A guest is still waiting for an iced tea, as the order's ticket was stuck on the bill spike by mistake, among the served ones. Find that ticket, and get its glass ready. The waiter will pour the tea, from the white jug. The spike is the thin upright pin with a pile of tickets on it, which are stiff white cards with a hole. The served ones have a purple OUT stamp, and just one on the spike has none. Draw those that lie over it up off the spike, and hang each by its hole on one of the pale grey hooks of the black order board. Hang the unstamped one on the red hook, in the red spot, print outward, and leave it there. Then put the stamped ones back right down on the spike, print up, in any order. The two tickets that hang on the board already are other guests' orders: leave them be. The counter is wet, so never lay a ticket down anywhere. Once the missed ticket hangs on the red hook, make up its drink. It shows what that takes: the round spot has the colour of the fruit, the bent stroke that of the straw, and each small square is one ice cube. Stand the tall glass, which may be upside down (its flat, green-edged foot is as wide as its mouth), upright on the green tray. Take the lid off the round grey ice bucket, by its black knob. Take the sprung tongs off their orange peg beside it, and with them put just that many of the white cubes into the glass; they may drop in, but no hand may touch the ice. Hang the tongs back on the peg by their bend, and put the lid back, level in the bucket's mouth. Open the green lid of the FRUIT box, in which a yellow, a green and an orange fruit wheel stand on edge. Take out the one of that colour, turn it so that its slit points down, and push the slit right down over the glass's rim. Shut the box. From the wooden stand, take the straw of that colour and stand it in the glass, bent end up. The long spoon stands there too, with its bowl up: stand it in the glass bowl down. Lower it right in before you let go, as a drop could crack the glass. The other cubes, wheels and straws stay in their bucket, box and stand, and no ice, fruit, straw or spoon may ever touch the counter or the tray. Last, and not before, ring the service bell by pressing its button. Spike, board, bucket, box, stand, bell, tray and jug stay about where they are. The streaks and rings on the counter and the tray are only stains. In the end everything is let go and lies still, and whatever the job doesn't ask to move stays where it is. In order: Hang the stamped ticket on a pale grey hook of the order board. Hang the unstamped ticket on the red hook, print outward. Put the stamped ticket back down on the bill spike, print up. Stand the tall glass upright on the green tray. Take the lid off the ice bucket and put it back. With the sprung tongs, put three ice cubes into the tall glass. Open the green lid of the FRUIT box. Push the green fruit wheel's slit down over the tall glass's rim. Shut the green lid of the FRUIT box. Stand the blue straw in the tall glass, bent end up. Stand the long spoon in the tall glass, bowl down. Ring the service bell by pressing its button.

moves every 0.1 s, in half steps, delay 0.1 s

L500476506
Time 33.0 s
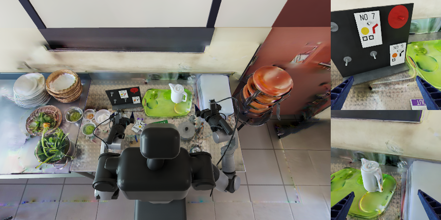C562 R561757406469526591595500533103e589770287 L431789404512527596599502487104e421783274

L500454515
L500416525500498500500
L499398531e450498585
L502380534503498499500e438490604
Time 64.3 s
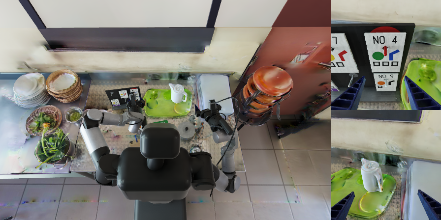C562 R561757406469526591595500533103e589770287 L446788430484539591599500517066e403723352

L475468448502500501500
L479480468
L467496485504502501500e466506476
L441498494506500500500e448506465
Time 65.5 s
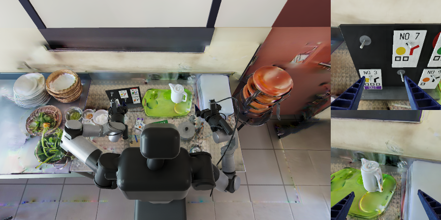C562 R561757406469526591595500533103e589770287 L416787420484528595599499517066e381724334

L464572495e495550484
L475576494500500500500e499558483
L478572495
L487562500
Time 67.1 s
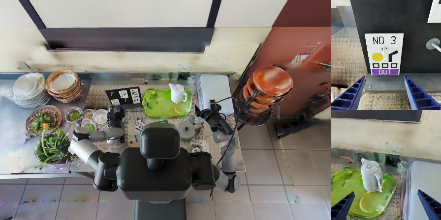C562 R561757406469526591595500533103e589770287 L407813425483526595598500517066e385742332

L501506496
L501506498
L501506498
L501506496
L501506496
L501506496
L501506496
L501506496
L501506498
L501506498
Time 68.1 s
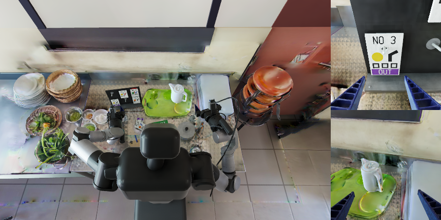C562 R561757406469526591595500533103e589770287 L407813425483527595598500517066e385742332

L499504497
hold
hold
hold
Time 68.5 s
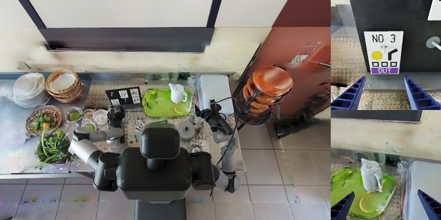C562 R561757406469526591595500533103e589770287 L407814424483527595598500517066e385742332

L498506508
L498508514
L497508516
L498502514
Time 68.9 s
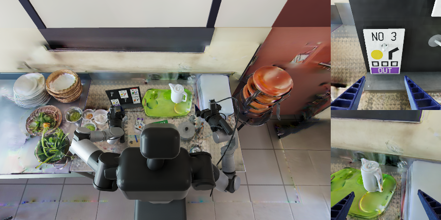C562 R561757406469526591595500533103e589770287 L407815426483527595598500517066e386743333

L498500514
L499500516
L498500518
L499498516
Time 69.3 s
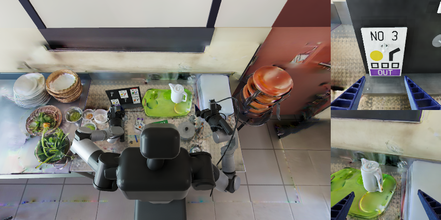C562 R561757406469526591595500533103e589770287 L406817428483528595598500517066e387743333

L500494513
L502494507
L501494504503500499480
L501496504502500501480
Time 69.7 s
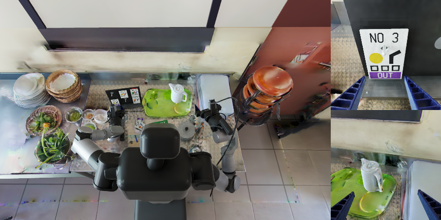C562 R561757406469526591595500533103e589770287 L406817429483528595598500517062e388744334

L501496504502500501488
L501496504500500500494
L501496503500500500494
L501496503500500500494
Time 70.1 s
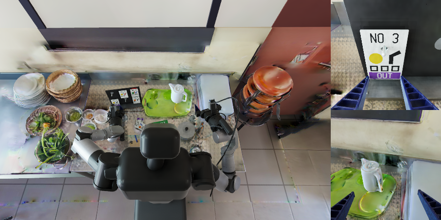C562 R561757406469526591595500533103e589770287 L406817429483527595598500518053e388744334

L501496503502500501504
L501496503
L501496503
L501496503
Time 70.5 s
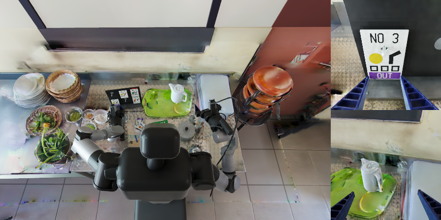C562 R561757406469526591595500533103e589770287 L406816429483527595598500518053e388744334

L501496503
L501496503
hold
hold
hold
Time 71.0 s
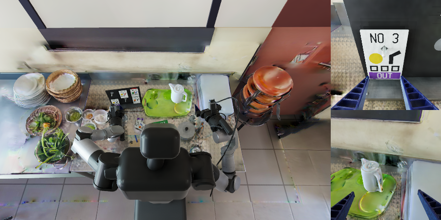C562 R561757406469526591595500533103e589770287 L406816429483527595598500518053e388744334

L504496489
L505492477
L506492468
L507492466
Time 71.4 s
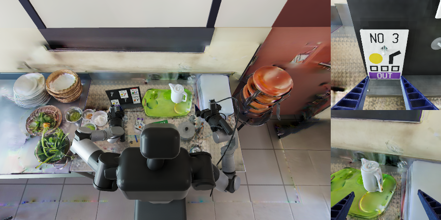C562 R561757406469526591595500533103e589770287 L407815426483527595598500518053e386743333

L510488455492502498500
L514484444486502498500
L515488452475500494500
L519492468464500493500
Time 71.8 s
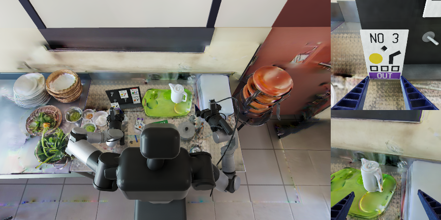C562 R561757406469526591595500533103e589770287 L408813417483534592598500518053e382737330

L521482479464500493500
L525480481465500491500e486446498
L526480477465502491500e489450496
L524478476465500491500
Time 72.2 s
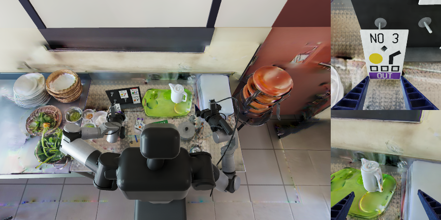C562 R561757406469526591595500533103e589770287 L412812411485559579598500518053e379726330

L525476474464500493500
L527474473466500493500
L529472469467500492500
L532472466465500491500
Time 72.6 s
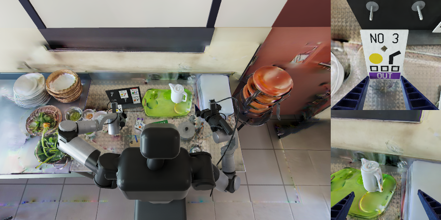C562 R561757406469526591595500533103e589770287 L417808403489579560598500518053e379716332

L532468464464500493500
L534466460466498493500
L537466455466498493500
L538468453466500493500
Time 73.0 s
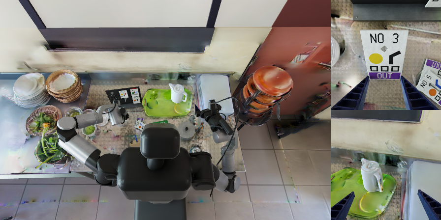C562 R561757406469526591595500533103e589770287 L424803394493593536598500519053e382709334

L526478472480500496500e508500509
L526478472482500496500e508502509
L532476451475500494500
L534472460477500495500
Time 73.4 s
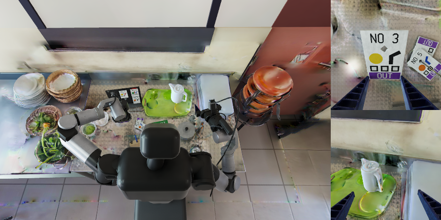C562 R561757406469526591595500533103e589770287 L430798385497598518598500518053e384708337

L530474464480498496500
L528476465482498496500
L525478468484500497500
L521482475488500498500
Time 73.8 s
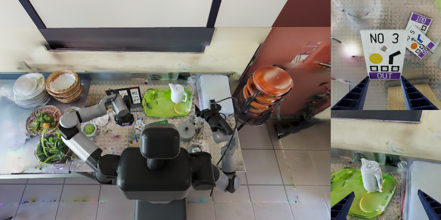C562 R561757406469526591595500533103e589770287 L437793376500600503598500519053e387706339

L517486480490500499500
L509494490
L511500497
L516504497496500499500
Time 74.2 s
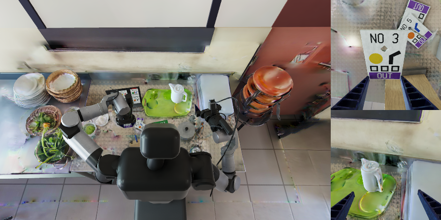C562 R561757406469526591595500533103e589770287 L439791373500600497598500519053e388706341

L516504497
L513504498496498499500
L514504496
L514506496496500499500
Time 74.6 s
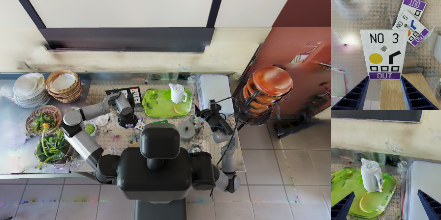C562 R561757406469526591595500533103e589770287 L443792372501600495598500519053e390707342

L509504497
L504502499
hold
hold
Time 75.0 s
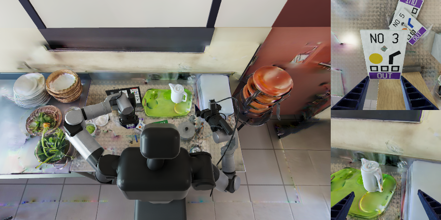C562 R561757406469526591595500533103e589770287 L444792372502600494598500518053e392708344

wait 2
L515500507496498501500
L531500514494498500500
L543498522494498500500
L541498522494498500500
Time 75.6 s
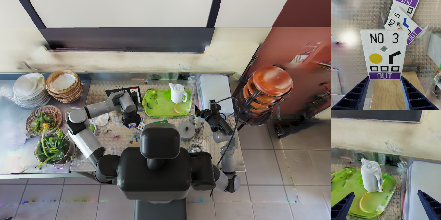C562 R561757406469526591595500533103e589770287 L449792373501600490598500519053e395709347

L528498517
L515504511
L512510508498500499500
L509514505
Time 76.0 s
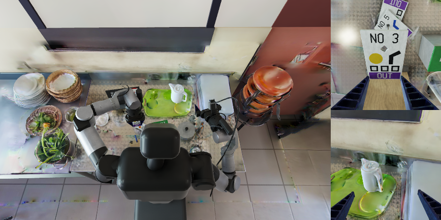C562 R561757406469526591595500533103e589770287 L454793376502599488598501520053e401710351

L502516501
L498518499
L498518499
L500512500
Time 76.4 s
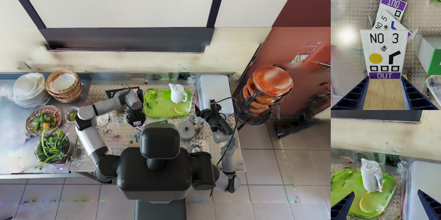C562 R561757406469526591595500533103e589770287 L455796377502599487598501520053e402712351

L500512500
L499514502
L498516499
L500516500
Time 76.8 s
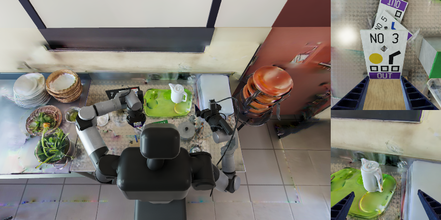C562 R561757406469526591595500533103e589770287 L455798377502599487598501520053e402713352

L500510500
L498504499
hold
hold
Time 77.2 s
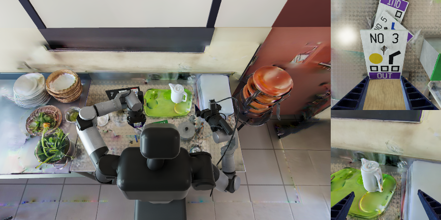C562 R561757406469526591595500533103e589770287 L455800376502599487598501520053e403714352

L499520502
L499538502
L499554497
L499554497
L499540497
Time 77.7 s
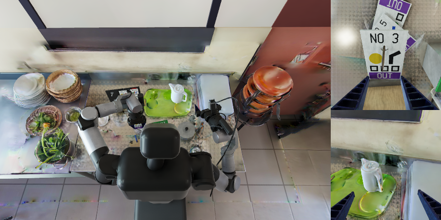C562 R561757406469526591595500533103e589770287 L455807377502599488598501520053e403717352

L500532500
L499528502
L498528499
L500522500
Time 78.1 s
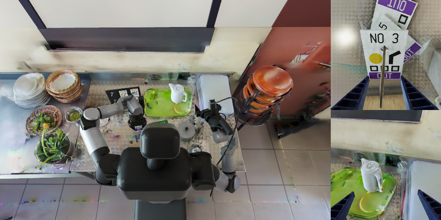C562 R561757406469526591595500533103e589770287 L455814377502599487598501520053e404721353

L501518498
L500514500
L498516499
L500516500
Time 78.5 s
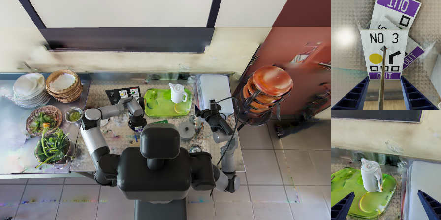C562 R561757406469526591595500533103e589770287 L455817377502599487598501520053e405723353

L500516500
L500510500500502500514
L498504499500500500514
L500500500500500500510
